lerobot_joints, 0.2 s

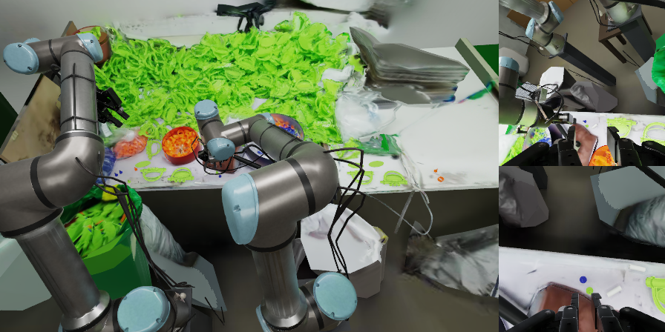R joints 109 -65 98 -122 -90 14, 530 70 85, -1 0 -100, -8 100 0, 18. L joints 103 -55 49 -48 -124 26, 571 364 331, -36 -65 -67, -12 74 -66, 40. Camera -99 -35 1037, 54 -2 -84, -7 -100 -2
{"right_j1.pos": 108.9, "right_j2.pos": -65.2, "right_j3.pos": 98.0, "right_j4.pos": -122.4, "right_j5.pos": -90.1, "right_j6.pos": 14.4, "right_grip.pos": 20, "left_j1.pos": 102.5, "left_j2.pos": -55.0, "left_j3.pos": 49.4, "left_j4.pos": -47.7, "left_j5.pos": -124.0, "left_j6.pos": 25.6, "left_grip.pos": 46}

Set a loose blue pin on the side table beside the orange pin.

{"right_j1.pos": 109.2, "right_j2.pos": -64.9, "right_j3.pos": 100.8, "right_j4.pos": -125.6, "right_j5.pos": -90.1, "right_j6.pos": 14.7, "right_grip.pos": 20, "left_j1.pos": 102.5, "left_j2.pos": -55.0, "left_j3.pos": 49.4, "left_j4.pos": -47.7, "left_j5.pos": -124.0, "left_j6.pos": 25.6, "left_grip.pos": 45}
